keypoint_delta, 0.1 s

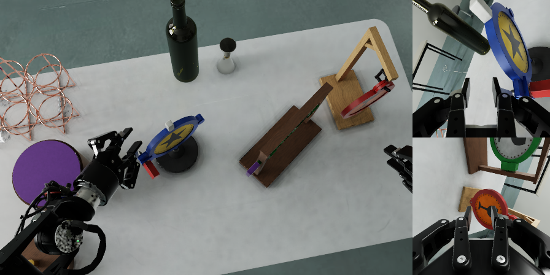R 388 823 213, -34 64 68, -41 -76 51, 35. L -161 844 258, 36 46 81, 44 68 -59, 35. Camera 1011, 0 96 30, 100 0 0

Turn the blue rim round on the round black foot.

R500500500501503498498496502 L504501507504501497500495502
